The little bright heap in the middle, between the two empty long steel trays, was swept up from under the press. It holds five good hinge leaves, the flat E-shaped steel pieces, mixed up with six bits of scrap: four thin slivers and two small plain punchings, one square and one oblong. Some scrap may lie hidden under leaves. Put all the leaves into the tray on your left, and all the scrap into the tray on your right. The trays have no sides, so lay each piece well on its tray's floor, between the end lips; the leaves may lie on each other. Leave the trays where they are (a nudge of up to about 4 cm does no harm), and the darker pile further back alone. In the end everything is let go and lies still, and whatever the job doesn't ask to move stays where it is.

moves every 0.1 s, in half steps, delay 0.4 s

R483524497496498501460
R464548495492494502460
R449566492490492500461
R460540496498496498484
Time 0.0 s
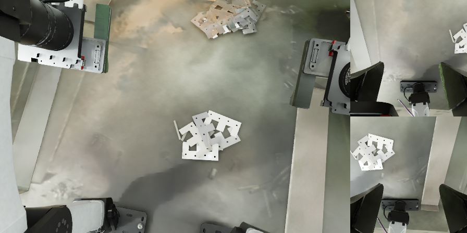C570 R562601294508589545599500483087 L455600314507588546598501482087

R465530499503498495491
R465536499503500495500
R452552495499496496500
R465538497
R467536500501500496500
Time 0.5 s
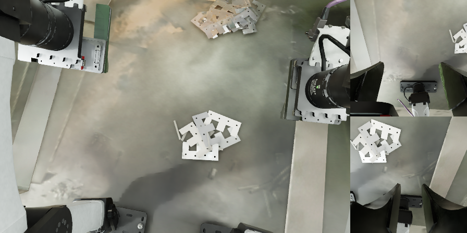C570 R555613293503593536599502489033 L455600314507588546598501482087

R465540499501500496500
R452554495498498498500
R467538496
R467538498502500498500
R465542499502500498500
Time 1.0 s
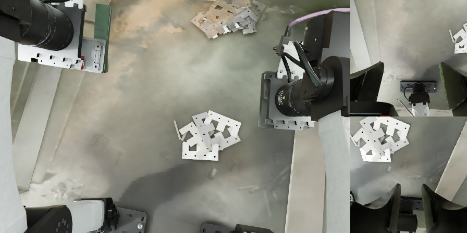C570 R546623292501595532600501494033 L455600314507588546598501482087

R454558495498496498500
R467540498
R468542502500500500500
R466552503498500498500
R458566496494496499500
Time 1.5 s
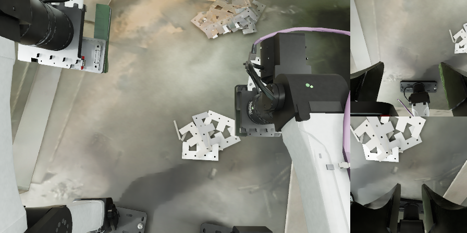C570 R537635290499596526600501499033 L455600314507588546598501482087

R467556498494498499500
R476548503496500499500
R480542504498500500500
R482542500
R485538497496500499500
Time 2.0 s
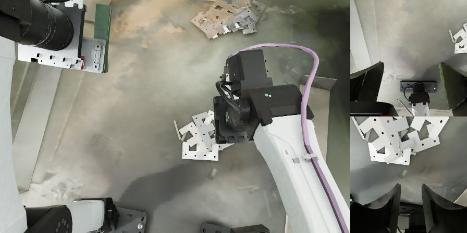C570 R529646289497597522600502504033 L455600314507588546598501482087

R485532499
R487526498496500499500
R491524496
R493524493496500499500
R493524493
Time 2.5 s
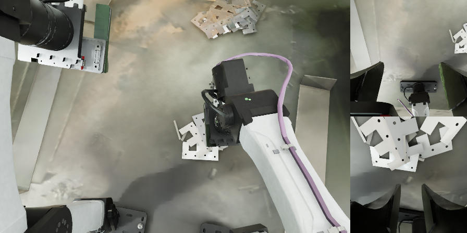C570 R525653289496598520600503505033 L455600314507588546598501482087

R490524492494498499500
R493518493
R495514493
R498510490
R498508490
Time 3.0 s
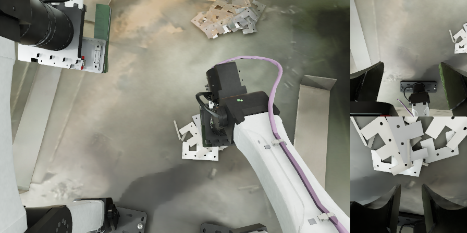C570 R524657289496598520600503506033 L455600314507588546598501482087

R498508488
R498508488
R498506490
R498504492
R499502496
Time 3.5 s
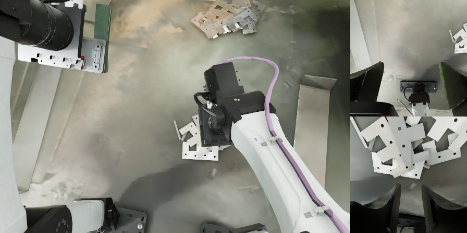C570 R523658290496598519600503507033 L455600314507588546598501482087

R501500496
R501500496
R501500496
hold
R501522496489498498480
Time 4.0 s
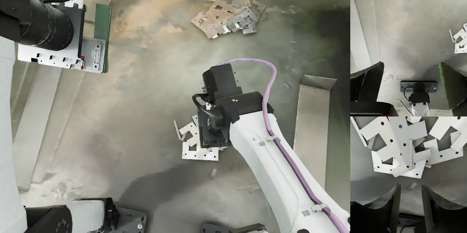C570 R523659289496598518600503507033 L455600314507588546598501482087

R501542494481498496480
R500550492478496494487
R498540502483496495500
R497526515489496498500
R496518523494496499500
R495506527
R494494532506498501500
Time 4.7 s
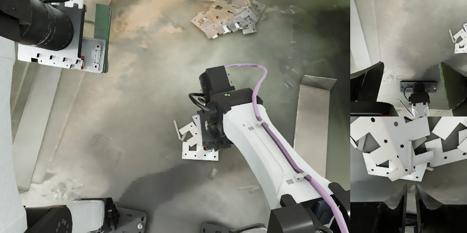C570 R523666287498600507600501507013 L455600314507588546598501482087

R496488529509498502500
R495488527509498502500
R495488525509496502500
R495488525507496503500
R496490521506498501500
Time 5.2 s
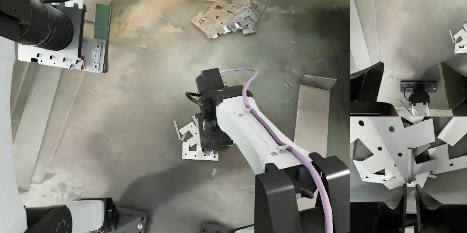C570 R523671286500600499600500507013 L455600314507588546598501482087

R498500513500498500500
R501512504
R500518500491498498500
R500518502491498498500
R500516502494498499500
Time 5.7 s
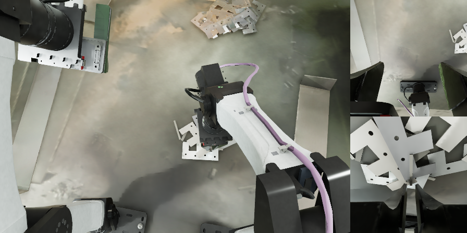C570 R522669289499600502600501507013 L455600314507588546598501482087

R500508502
R500506500
R500506502
R500506500
R500506502
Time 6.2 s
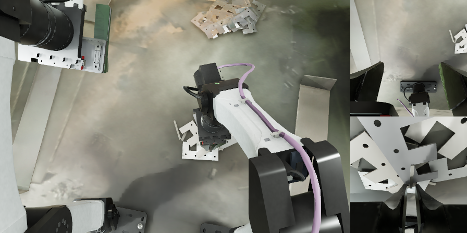C570 R522672290500600498600500508013 L455600314507588546598501482087

R500506500
R500506500
R500506500
R500506500
R500506500
R500506500
R502504500
R502504498
R502504498
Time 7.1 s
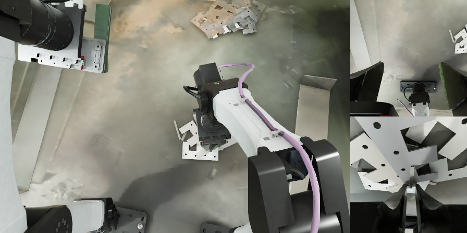C570 R522672290500600497600500508013 L455600314507588546598501482087

R500504500
R502504500498500500495
R500504500498500500495
R502504500500500498494
R504504499499500496495
R506504501501500496495
R508504500
R508504500
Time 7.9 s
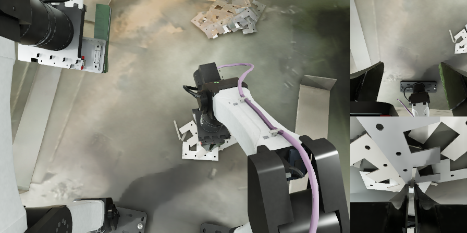C570 R522672290499600497600501508006 L455600314507588546598501482087

R508504500
R508504500501502496504
R508504500
R506504501
R506504499
R506504499
R506504501
R506504501
R506504499
R506494499 L522520496496496499482
R506484499 L543542491489490496483
R506474499 L561554488487486495490
R515452493503504493500 L563546489491480496500
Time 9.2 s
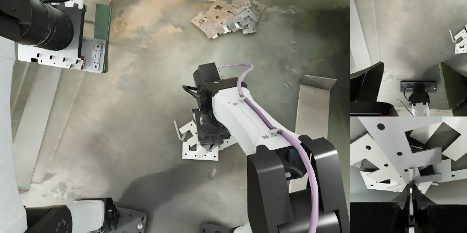C570 R521672289499600496600502509003 L455600314507588546598501482087

R524430489505508493500 L562540492495476497500
R529410484507510493500 L560536492497474496500
R542406465505512497500 L558536493497474496500
R555416448504514497500 L558536493497472496500
R564428432500516498500 L558538495495472497500
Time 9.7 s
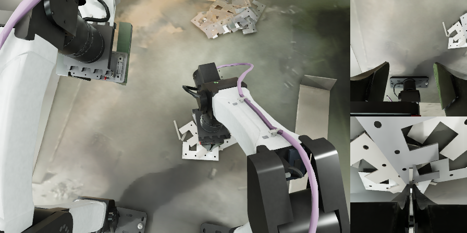C570 R523672290501600497600499509003 L466612312508594534599497484070

R547452431494510499500 L542526498498478498500
R548466423490506500500 L543530500496478499500
R552476422492504500500 L547542501492478500500
R565474416494506499500 L558556497488478500500
R547474429 L545544499490480500500
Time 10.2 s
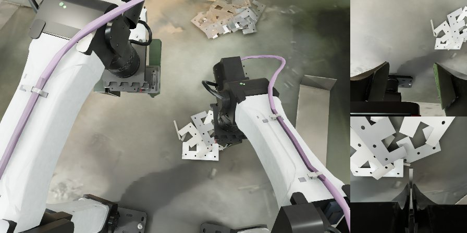C570 R533660289508599508600493498003 L478621308506596528600495495070

R544478432496502503500 L545542499492480500500
R547486429496502503500 L549544498492478500500
R558488421498504502500 L558556493488478502500
R541486439 L546546495490482502500
R538488446502498502500 L544546495490480502500
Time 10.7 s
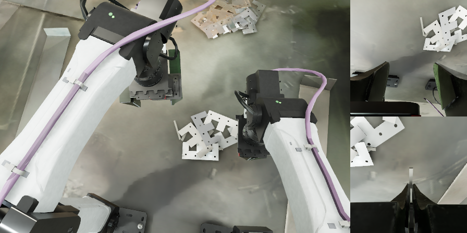C570 R546657280513599508599488491003 L488629307505598522600494504070

R544494444502498502500 L546546495490480502500
R555496438504502501500 L555558491486478503500
R540494455507498503500 L543550491488482502500
R537496462509494502500 L543550491488482502500
R544500463513496502500 L547552489488480500500
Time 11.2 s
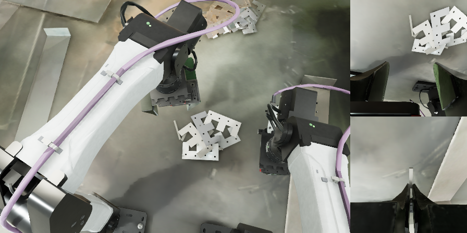C570 R558657270516598507598485484003 L497638305503599516599494514070

R549504460513498502500 L555558487486480501500
R533502473515496501500 L544552485486484501500
R524504487515490503500 L536546487488484500500
R519504492517490503500 L530540488488486500500
R517504495517492505500 L530538486488488500500
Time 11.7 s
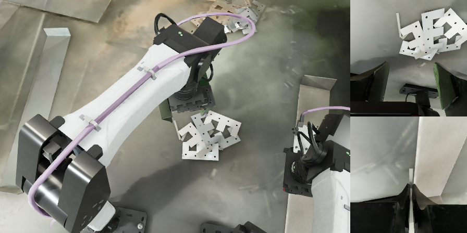C570 R571658258520598505595482476003 L506647304501600510597497523070

R512504498517492505500 L526538485488490502500
R505502505517492505500 L522530485488492502500
R502502508518492507500 L518524486490492502500
R498502511518492507500 L516522487490494502500
R496502511518492507500 L516520487492494500500
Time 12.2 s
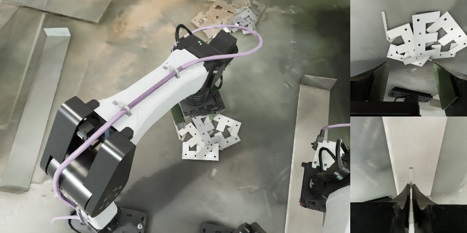C570 R580660251524597505594479472003 L512656303499600505595499530070

R494504509516492507500 L516520487490494500500
R496504509516494507500 L515520485490494502500
R493502514516494507500 L511518485490496502500
R487502517514492509500 L509512486492498502500
R484502520514492509500 L506506489494498501500
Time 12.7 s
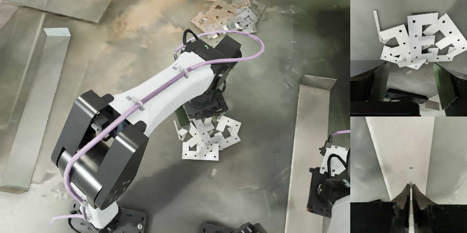C570 R584661249525596507593478471003 L515659303499600503594500534070

R481502518514492509500 L504506487494498501500
R481500518514494509500 L504506487492498502500
R481500516514494509500 L504506487492500502500
R481500516512494508500 L502506487493500504500
R484498513509496506500 L500504490495500503500
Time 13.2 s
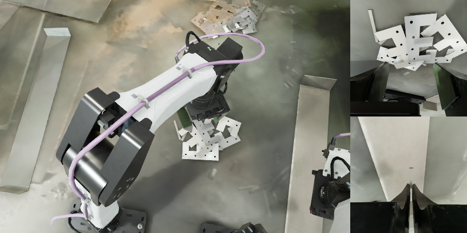C570 R586662248526596508593477471003 L516661303499600502594500535070

R487498509507498505500 L498498492
R491496504 L497494495
R492498502 L495494497
R496498499 L495494497
R497500496 L498494498
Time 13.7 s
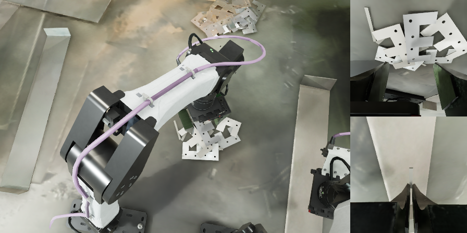C570 R585662250523596513594481472003 L517663302499600499594501535070

R497500496 L500496500
L500496502
hold
hold
hold
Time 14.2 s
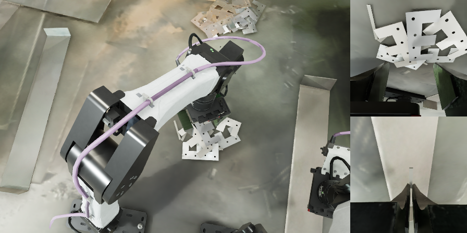C570 R584662251523596515594482472003 L516662301498600498593502535070

hold
R509506502493500507500 L503506504498498500492
R513512505489500516500 L505514507495494503492
R520530510484500522500 L508536509491492504495
R529536515484498522500 L505554507487490507500
R525526513490498512500 L500548502489492504500
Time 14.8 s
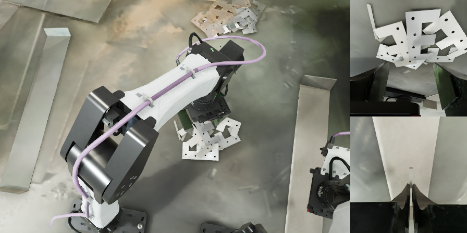C570 R584662251522596515595483472003 L516662301498600498593502535068

R527524515492498510500 L506542509493494504500
R532520518493500507500 L511532516
R534518518495500507500 L512528518498496500500
R527510513 L509522515
R520502510 L507514513
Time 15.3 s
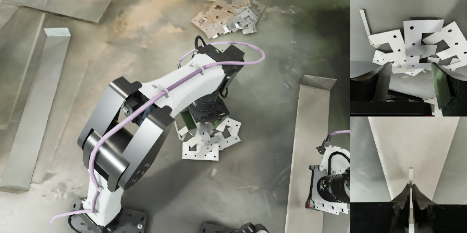C570 R584669251506600504596495474003 L517668301494599492592508538062

R520498510 L504508509
R520498510 L502508508
R521506512500498498500 L502508508
R521512512498498502500 L502508508
R518512509 L502508508
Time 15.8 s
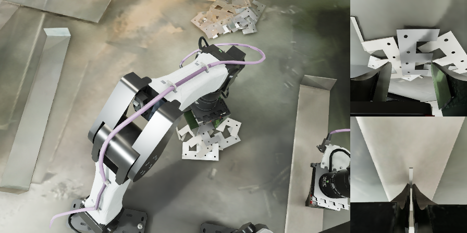C570 R586672252501600501596499474003 L519671302493599490592510538062

R514508507498498500514 L502514508
R514502507500500498513 L502518508500498500500
R514502507502500498510 L502520508
R513502505 L501522506496500503500
R511502506 L502518508
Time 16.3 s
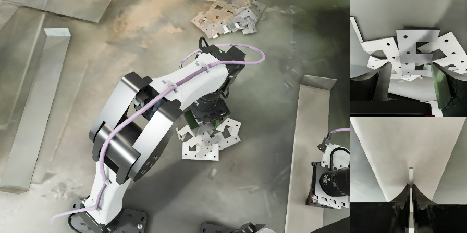C570 R587673253499600499597501474004 L519672302493599490592510539062

R511502504 L501518506
R509502502 L501518506
R504502501 L501518506
L501518506
L501518506
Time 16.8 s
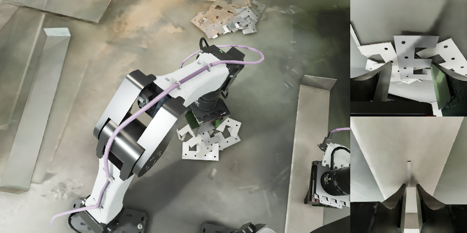C570 R588673253499600499597501474015 L519674303493599488591512539061

L501518506
L501518506
L501518506
L501518506502500502494
L501518506502500502494
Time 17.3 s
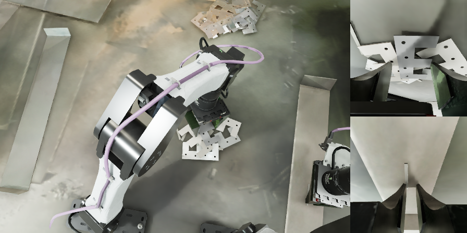C570 R588673253500600500597500474015 L519674303493599487591512539061

L501516506500500502489
L496516503500500502489
L495514503501500504489
L492514502501500504489
L492514502501500504494
L492514502501500504494
L492514502501500504494
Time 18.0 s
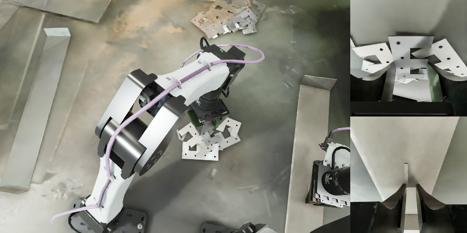C570 R588673253500600500597500474015 L521674303495599487591510539048

L492514502501500504504
L492514502
L492514502
L492514502
L492514502
L492514502
L492514500
R500488500 L492498500501502504490
R500476500 L490484500
R491450504500496500500 L470452502503506504490
R478428504498492502500 L450418504503510504490
R455424509499488504500 L424410505505514503490
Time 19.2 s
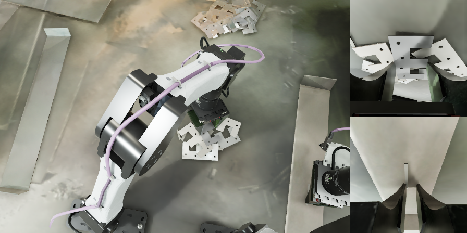C570 R588673253500600500597500474015 L521674303495599487591510539048

R436430517499486504500 L403404505507516503490
R420442518497488507500 L394408499508518500490
R432458507498494509500 L409430485503518504490
R433466509499498506500 L406450480501520506490
R430470516499500506500 L402458481501522506490
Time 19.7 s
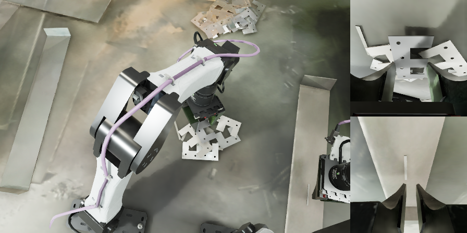C570 R589665257502600502598498478015 L516670306495599487592510539048

R420470526501496506500 L390458481503522505490
R432476516 L410454489505518503490
R431478514501502506516 L413456491507520503490
R427480514501502504516 L410462489507522503490
R417480523501498504510 L395466486505522503490
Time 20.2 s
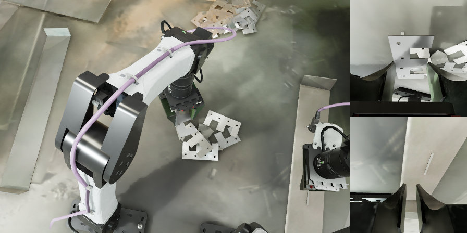C570 R578659262501600502599499489015 L501663307495599489594508534048

R433484511 L413466491507518503490
R434488509499504506500 L415468494509520502490
R433488513499504506500 L415472494511522502490
R422486520501500504500 L403472495511524502490
R436486515 L418472498511520502490
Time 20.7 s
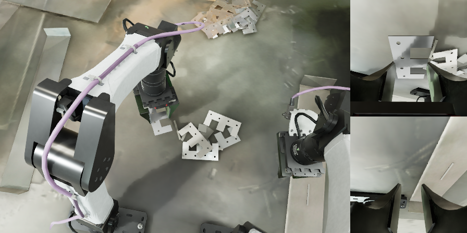C570 R566657270501600503600499497031 L485661308495599490595508529048

R438488516501502504500 L420474500513522502490
R436488519501502504500 L418476498511524502490
R428490527501498504500 L406478498511524502490
R443492520 L420476500511520504490
R445496519499504504500 L422478497511520504490
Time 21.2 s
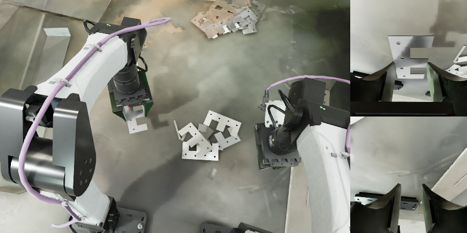C570 R556657274500600503600500502031 L470660309495599491597507525048

R440498524501502504500 L420478498511522504490
R429498531501498504500 L408478498513524504490
R444498525 L422478497511520504490
R445500529505502503500 L424478497511522504490
R442500534505502503500 L422480499511524504490
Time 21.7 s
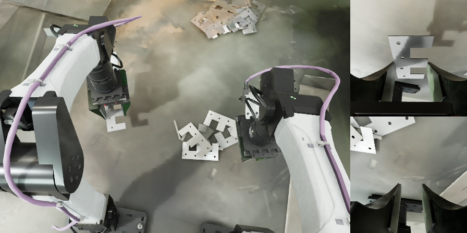C570 R544656280499600505600501507031 L455660310496600493598505518048

R429502541507498503500 L411480502511524504490
R444500536507500503500 L425480501511520504490
R445502533507500503500 L426482507511520504490
R442502536504500501500 L423484511511522504490
R431504542504498501500 L409488516511524504490
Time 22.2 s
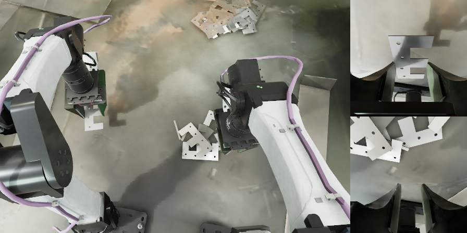C570 R534656284498600504599501513031 L442661311497600495599504512048

R445504533 L425490513509520504490
R449504531506500501500 L427494513507522505490
R445504533506500501500 L425494513507522503490
R436506539506496501500 L416494517509522502490
R445506533 L427494511509518502490
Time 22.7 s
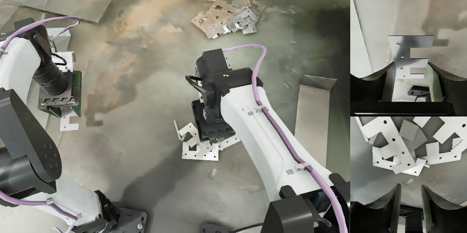C570 R521658292497600505598502520031 L424661311496600499600504507048

R455506529504500501500 L439494510509518502490
R462506524504500499500 L451492512509520502490
R464506524 L454494515509518502490
R467506519504500499500 L458492513507514503490
R474504515 L465492511506512501490
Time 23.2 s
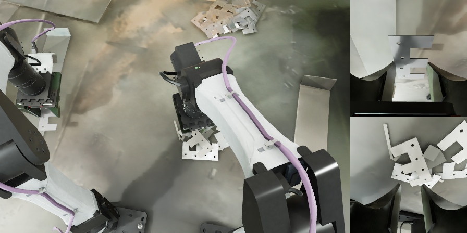C570 R510659298496600507597502525031 L409663312496600500600504501048

R478502515 L472490512506512501490
R480502514504502499500 L475488509506512501490
R480504514 L477488509506510501490
R482504512 L477488509506510501490
R482504512504502499500 L477490509506508501490
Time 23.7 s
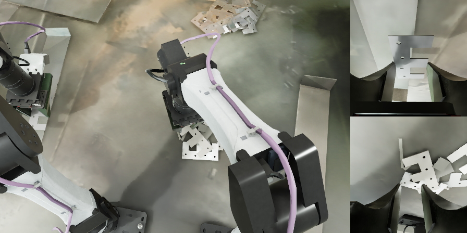C570 R505661301495600507596503527031 L402664313496600501600504496048

R486502511 L481488508506508501490
R490500510 L487488507506508501490
R491500508 L491486508507508503490
R493500507 L493484507507506503490
R493500505 L495484507507506503490
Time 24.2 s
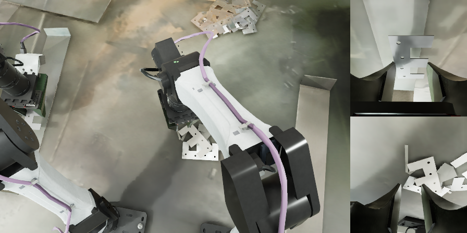C570 R502662302495600507596503529031 L398665313496600502600504494048

R495500505 L495484507504506501490
R495500505 L497486505504504501490
R499500504 L497486505
L498488500
L498488500
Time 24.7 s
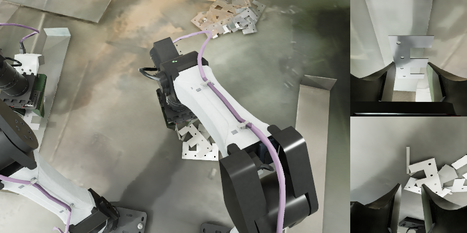C570 R501662303495600507596503528031 L397665313496600503600504492048

L498488500
L500490500
L502492498
L502492498
L502492498
